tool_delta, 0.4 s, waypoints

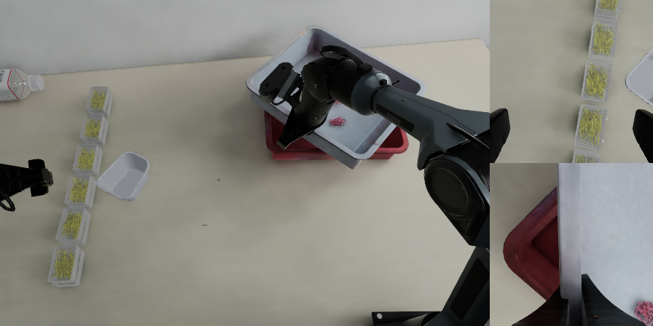R 120 609 430, -4 96 26, 66 -18 73, 6. L -377 539 264, -8 89 45, 98 -1 18, 99. Camera 721, 1 87 49, 100 -1 0

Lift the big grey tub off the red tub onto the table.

R509507476499502501494 L500500500500500500501
